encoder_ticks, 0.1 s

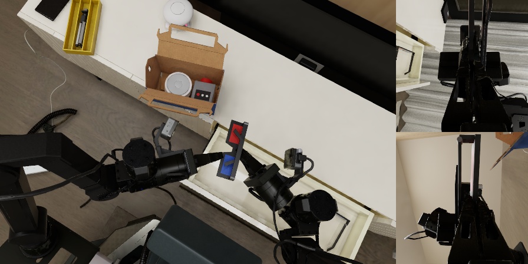R joints 31 105 -48 -69 45 79, 383 3 240, 33 94 5, -11 9 -99, 5. L joints -49 94 -31 -74 3 -69, 352 31 246, 70 -70 -16, 12 -12 99, 5. Camera 277 43 869, 15 9 -98, 51 -86 0
2406,3241,1498,1264,2559,2952,5,1495,3114,1695,1211,2085,1264,5

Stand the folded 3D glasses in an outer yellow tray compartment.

2408,3242,1497,1265,2557,2951,20,1492,3113,1695,1213,2089,1266,0
